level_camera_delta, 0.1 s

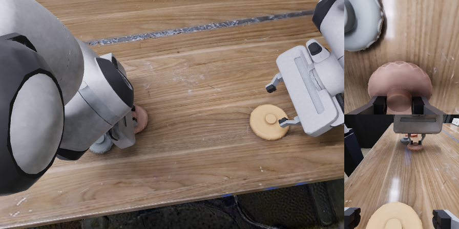R 237 717 417, -73 66 -15, -19 1 98, 78. L -95 765 417, 37 93 6, -17 1 99, 26. Camera 797, 0 88 48, 100 0 0

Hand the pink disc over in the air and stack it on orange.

R410493505501503499499 L499497498500500500494
